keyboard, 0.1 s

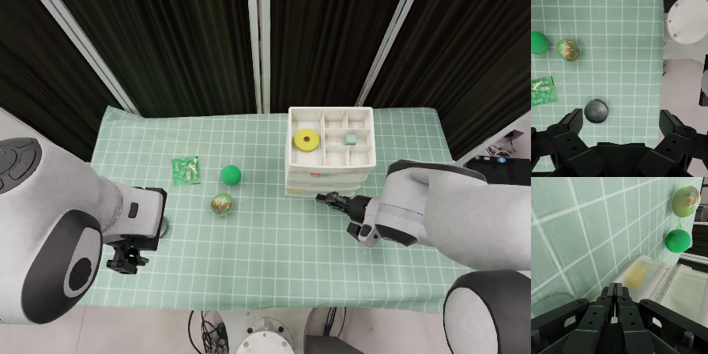R 160 828 271, -71 56 43, -56 -82 15, 2. L -238 565 110, 2 100 -1, -4 -1 -100, 85. Camera 869, -1 92 38, 100 1 0

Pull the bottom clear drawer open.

R> a1 f3 x2
